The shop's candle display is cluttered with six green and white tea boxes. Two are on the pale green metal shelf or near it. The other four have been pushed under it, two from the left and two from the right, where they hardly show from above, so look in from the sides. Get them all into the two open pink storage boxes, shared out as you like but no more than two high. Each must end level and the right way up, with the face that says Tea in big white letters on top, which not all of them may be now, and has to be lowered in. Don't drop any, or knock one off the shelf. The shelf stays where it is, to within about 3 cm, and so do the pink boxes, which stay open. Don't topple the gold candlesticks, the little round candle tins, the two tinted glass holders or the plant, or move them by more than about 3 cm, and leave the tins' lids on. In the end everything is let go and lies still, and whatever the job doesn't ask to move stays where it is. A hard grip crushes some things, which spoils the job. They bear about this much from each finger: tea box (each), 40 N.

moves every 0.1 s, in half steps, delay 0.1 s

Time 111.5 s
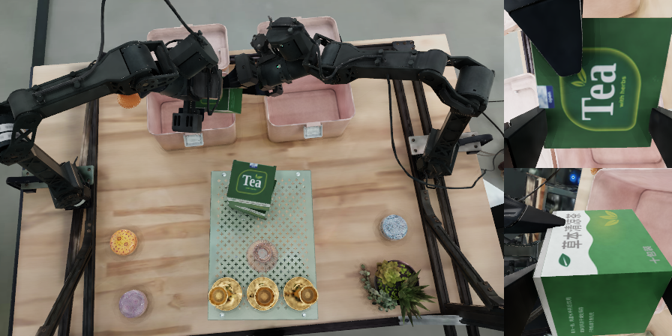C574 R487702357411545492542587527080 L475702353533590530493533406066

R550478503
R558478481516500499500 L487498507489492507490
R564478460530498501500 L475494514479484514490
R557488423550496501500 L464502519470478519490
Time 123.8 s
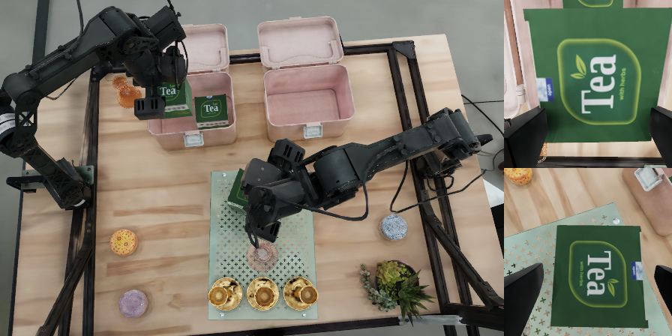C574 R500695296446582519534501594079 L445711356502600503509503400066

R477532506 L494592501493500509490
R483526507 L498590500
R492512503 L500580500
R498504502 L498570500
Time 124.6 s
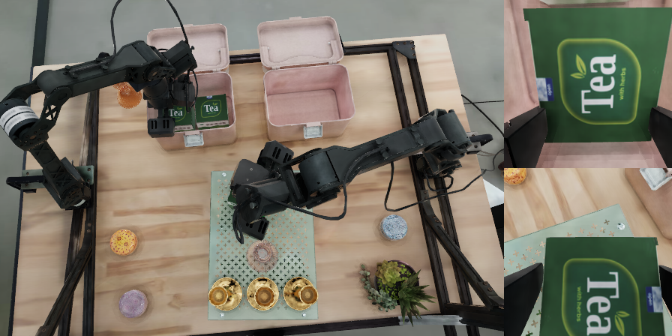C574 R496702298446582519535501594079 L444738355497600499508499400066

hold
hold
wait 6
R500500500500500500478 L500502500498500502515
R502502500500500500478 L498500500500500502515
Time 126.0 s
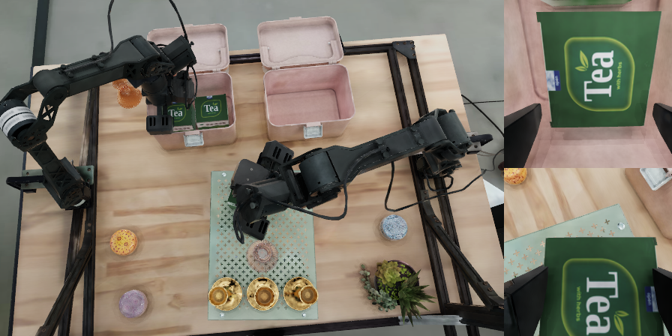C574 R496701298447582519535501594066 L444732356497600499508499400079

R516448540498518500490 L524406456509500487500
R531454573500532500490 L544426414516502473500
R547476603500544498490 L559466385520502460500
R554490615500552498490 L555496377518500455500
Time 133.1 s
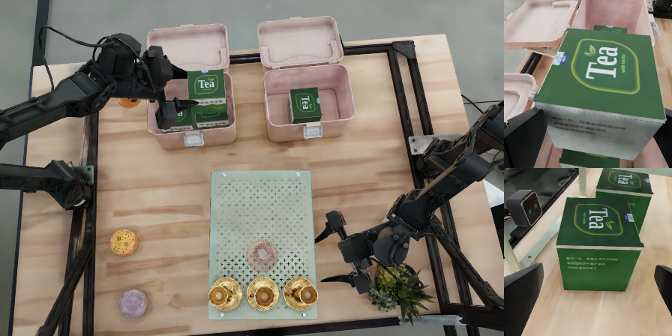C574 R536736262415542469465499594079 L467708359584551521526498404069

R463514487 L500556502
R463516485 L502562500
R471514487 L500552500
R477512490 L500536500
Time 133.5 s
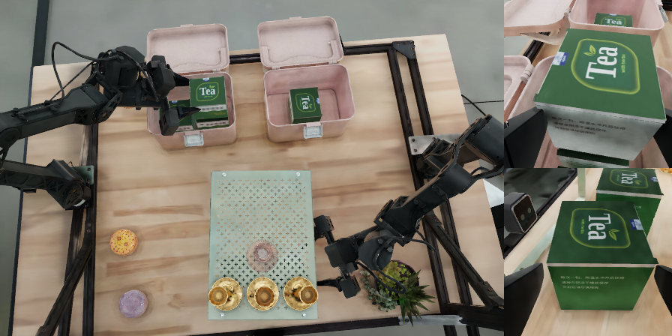C574 R529739259415542468465501594079 L467718359584549522526499404068

R488506495 L500520498
R496502498 L500508498
hold
hold
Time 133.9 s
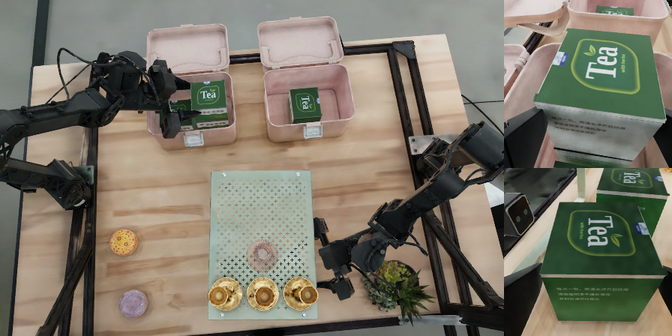C574 R527740258415542468465501594079 L467722359584549522526499404068

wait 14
R500500502500500500478 L500500500500500498514
R500500500500500500478 L500498500500500498513
R502502502500502500486 L490480497500500500510
R500500500500500500491 L480462494
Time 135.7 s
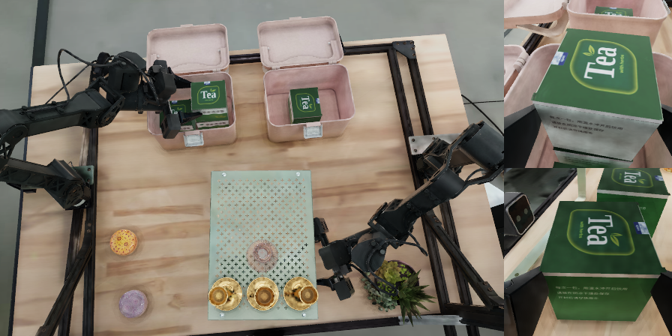C574 R527740259415542468465500594067 L467721359585548522526499404079

R519486510500500500491 L477446488
R539468514500500500491 L480438482
R568462528496506496490 L505448444500504500500
R582458544495512491490 L526464410500506502500
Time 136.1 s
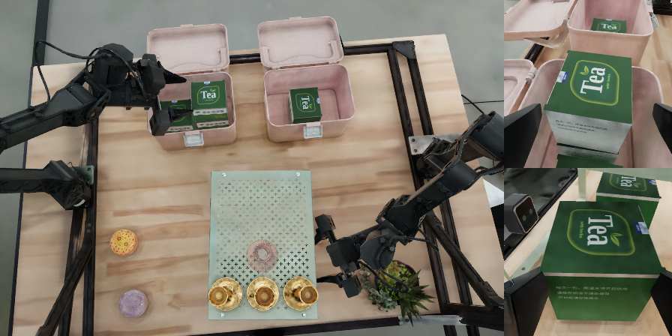C574 R533736261415543468465500594066 L463711355585549521525499403079

R589464554493516487490 L541484385500506502500
R585466558493520483490 L541496379500506500500
R573470557495520484490 L538506373498508500500
R561468556495518486490 L534504375500506498500
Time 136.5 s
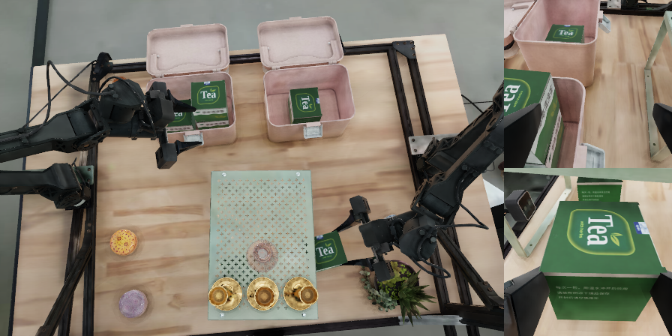C574 R550729271416549476476507597066 L471708332585550517520500402079

R541452558499512490490 L528506374500506496500
R530440563501510490490 L522506371501508494500
R509424579501506492490 L514502369501508490500
R498416592501504492490 L508504368501508490500
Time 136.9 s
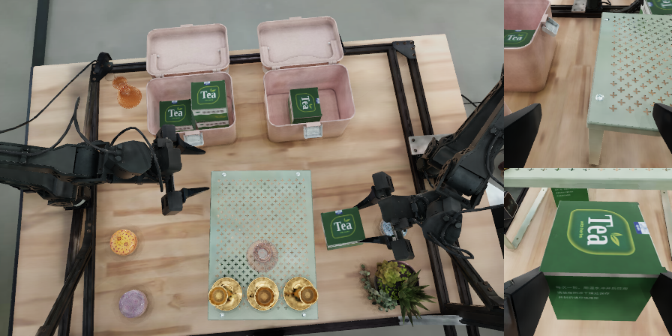C574 R558719284419556483486509599066 L476709306587547513514501401079

R489424595 L498506371501508490500
R490434591 L489508375501508488500
R488448583502500502490 L479524382501508486500
R489456575 L472536389501510486500
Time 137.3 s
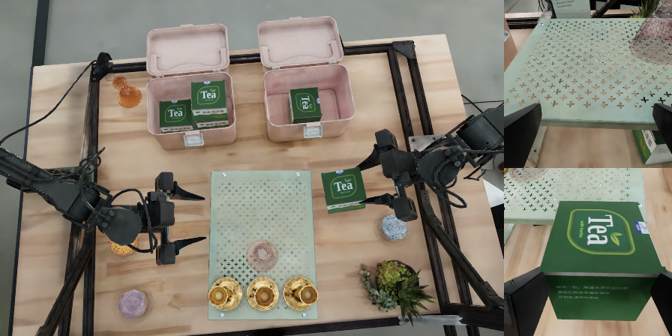C574 R556705303420559485488509599066 L475711280591540508508502400079

R489468573502502504490 L482562408501508490500
R489472571501504506490 L493578419499508492500
R486480569503502506490 L507580440499504492500
R484484569503502508490 L518576453499504492500
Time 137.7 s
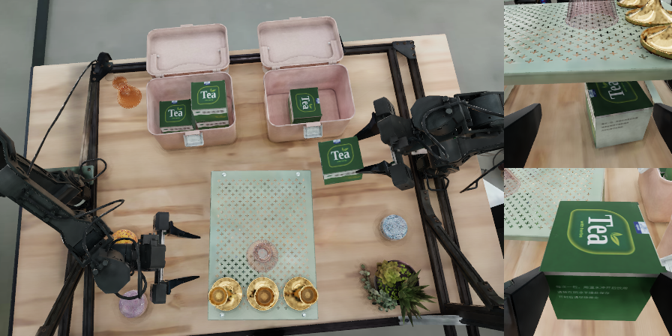C574 R554699317419557487490508599066 L472723262594533503502503400079

R477496576503502508490 L521564470499502494500
R470504584503502508490 L518554474
R464512605505500511490 L509528485
R463516619505500512490 L504508496
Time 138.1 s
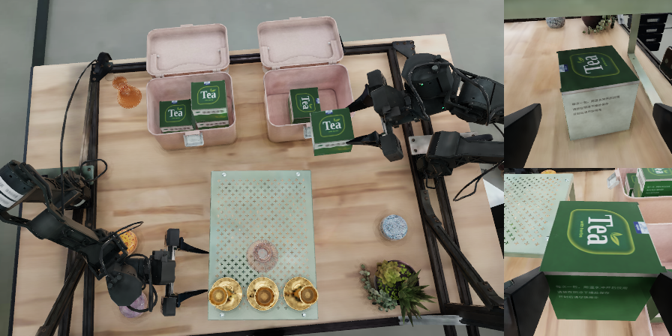C574 R549698334415552490491505599066 L475735256595530501500503400079

R471522620505498512490
R476526612505498512490
R483520595503498512490
R487518579503498510490
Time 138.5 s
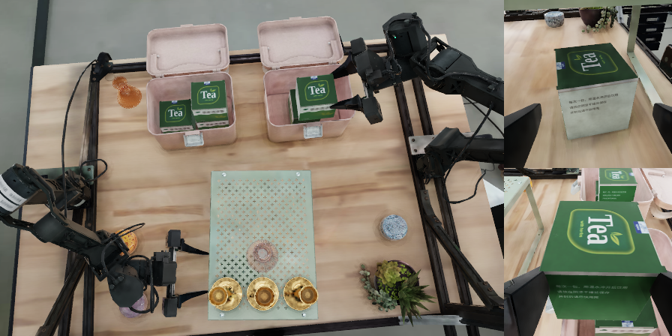C574 R543704357412546490490502599066 L476736256595530501500503400079

R494508544501500506490
R499502514
hold
hold
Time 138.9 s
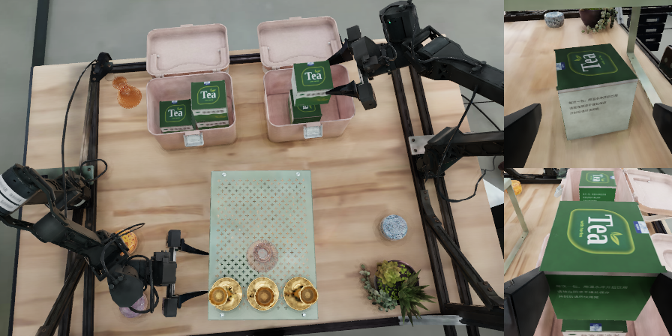C574 R542706365410543490490501599066 L476736256595530501500502400079

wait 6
R496522504500498500490 L518504496496500498500
R496546504500496500490 L539508494492498497500
R498562504 L551510495494498497500
R500562502 L553512497
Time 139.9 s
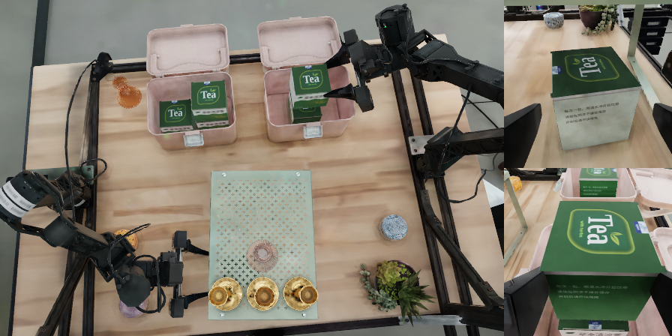C574 R541711365410543489489501599066 L480737255596529501501500400079

R500548500 L544512500
R500534498 L534508499
R500518498 L518506500
R502508500 L506502499
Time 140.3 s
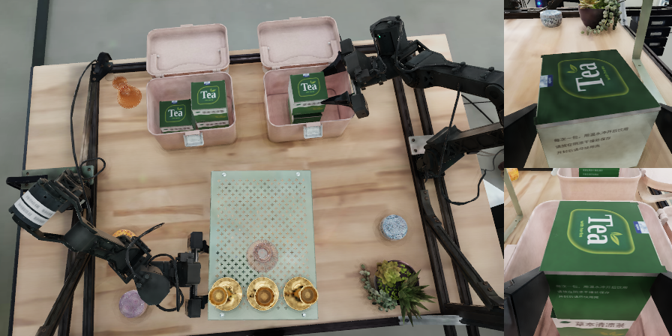C574 R541720365410543489488501599066 L488740255596529501502499400079

hold
hold
hold
hold
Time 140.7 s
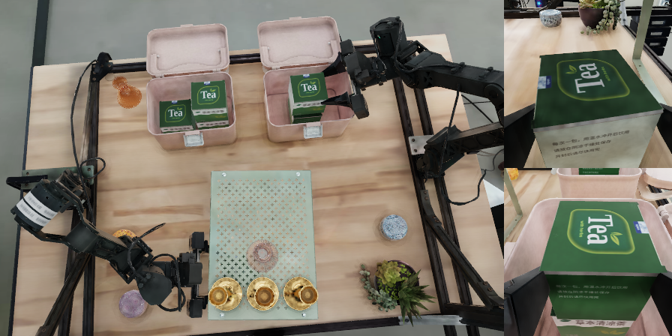C574 R541720365410543489489501599066 L489740255596529501502499400079

R500502500500500500515 L500500500500500500477
R500500500502500500515 L498502500500500502477
R510484501500500500511 L500498500500500500485
R518468502 L500498500500500500488
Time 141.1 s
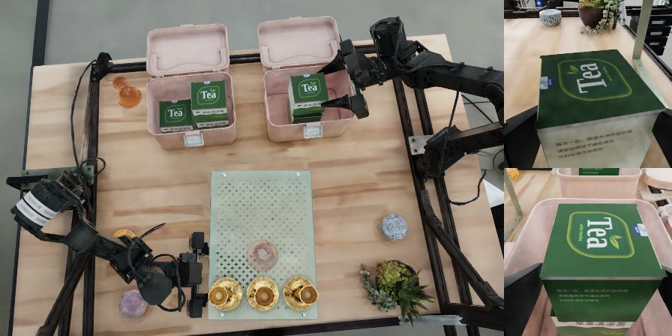C574 R542720365410542489488501599079 L489740255595530501502500400070

R524452502 L478488500500500500488
R524446500 L456476500500500500488
R530436463503504494500 L425468507500498502490
R535430429503510486500 L406464514502498504490
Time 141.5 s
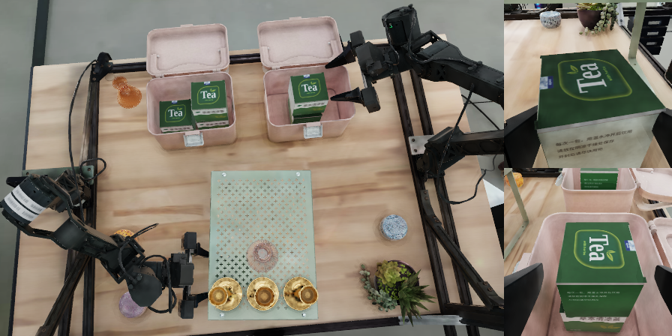C574 R546710364410543489489501599080 L483737255595530501501500400070

R540446397502516482500 L395464531503498510490
R543464383502520480500 L396464543503498512490
R544482394501516484500 L415466550503500512490
R544492410499514488500 L435468552505500512490
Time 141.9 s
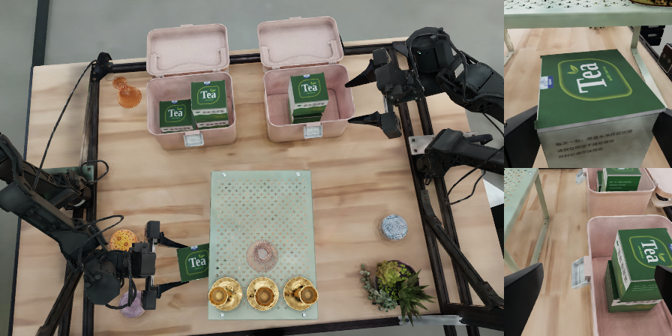C574 R554700344415553499499500600080 L463729261593535502502502400070

R543496430501510492500 L458458562505498512490
R541498446499510494500 L470452568503498514490
R534498463498506498500 L488442585501496516490
R527498472 L499434598501498516490
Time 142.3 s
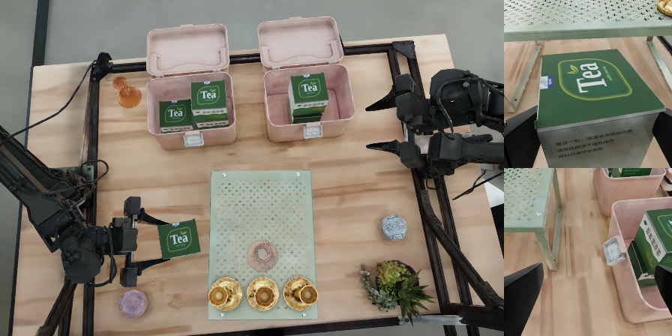C574 R564698329418557504505500600080 L455719276589545505504504400070

R515500487 L503438603501498514490
R504500496 L501446597501498510490
L498458588501500508490
L495464582
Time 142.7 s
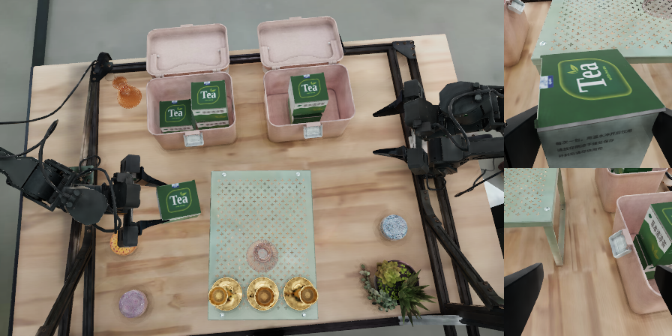C574 R565698328418557505506500600080 L456709294585553506505504400070

L491472576500502504490
L489476573
L488480569
L488482569498502498490
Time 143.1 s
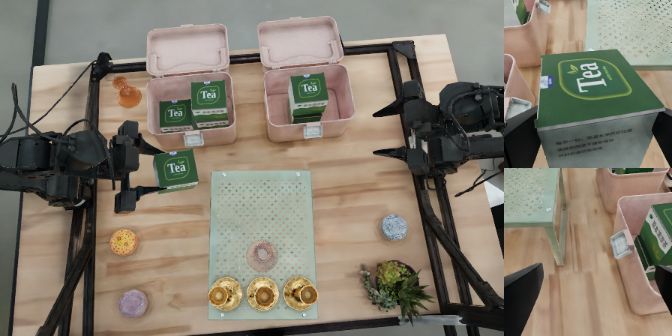C574 R565698327418557504505500600080 L454704310583555506505503400070

L488484567
L486490565498504496490
L484492567499504492490
L481494573499504492490
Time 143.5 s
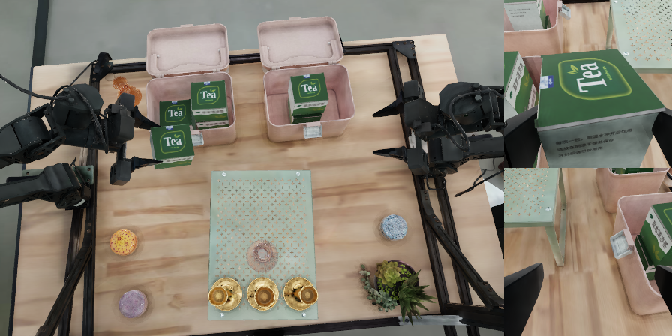C574 R565698327418557504505500600080 L452701323585553503504500400070

L480498583499506486490
L477504592498508482490
L479512596496510478490
L481514599496510476490
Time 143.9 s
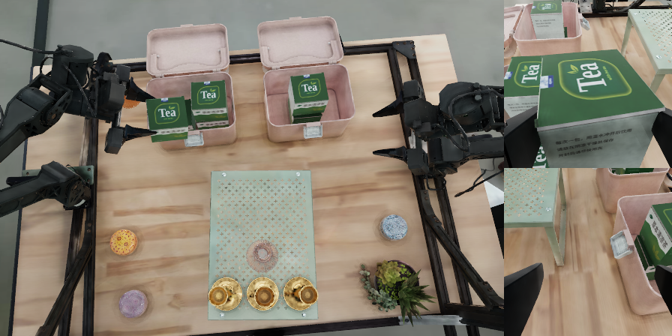C574 R565698327418557504505500600080 L448702341590544498499498400070

L487520581498510478490
L492518566500508482490
L499510534501504490490
L499504512
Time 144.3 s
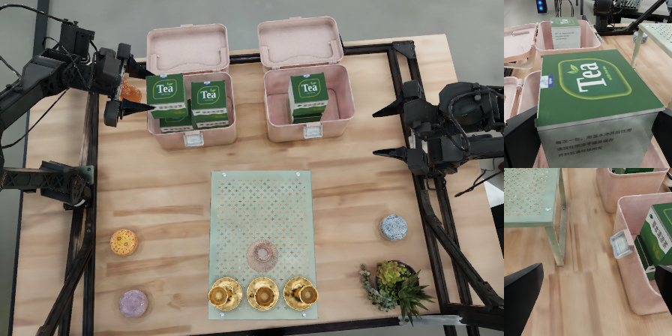C574 R565698327418557504505500600080 L446705355595531492493497400070

hold
hold
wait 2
L498522500502502498490
L496546502502504496490
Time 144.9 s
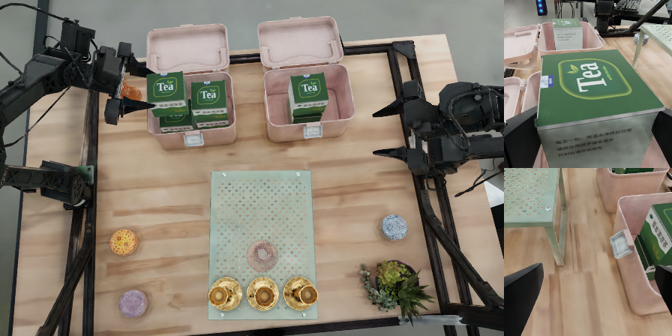C574 R565698327418557504505500600080 L446706356595530492493497400070

L498560502
L500562502
L502550500
L502534500
